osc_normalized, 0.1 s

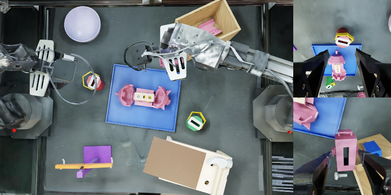R 165 -67 166, 1 0 -100, 99 17 1, 46. L 113 264 182, -4 -26 -96, 99 -14 0, 46. Camera 0 -8 853, 7 3 -100, 1 -100 -3

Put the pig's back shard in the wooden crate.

[0.070, -0.062, 0.001, 0.000, -0.001, 0.039, 0.00, 0.000, 0.000, 0.000, 0.000, 0.000, 0.000, -0.51]
